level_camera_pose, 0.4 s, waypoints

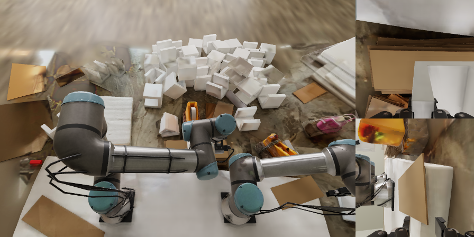R 831 1053 263, -95 30 -7, 30 95 3, 36. L 184 871 480, -1 95 31, -100 0 -5, 20. Camera 1129, 2 82 57, 100 -2 0
R708763316405530493530595503036 L546718370499595531400500495020

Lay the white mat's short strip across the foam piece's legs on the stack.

R704766315403524493524597502036 L546726370498595531400500495000
